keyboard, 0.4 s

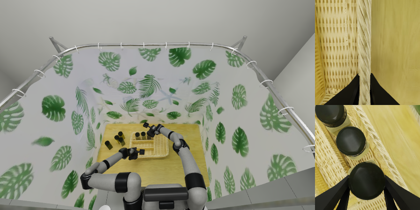R -84 1124 612, -45 87 21, 45 2 89, 43. L -197 1196 411, 26 97 0, 3 0 -100, 13. Camera 1265, 0 76 65, 100 1 0

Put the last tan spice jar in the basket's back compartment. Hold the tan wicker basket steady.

R> f14 s1 x43 L> x13
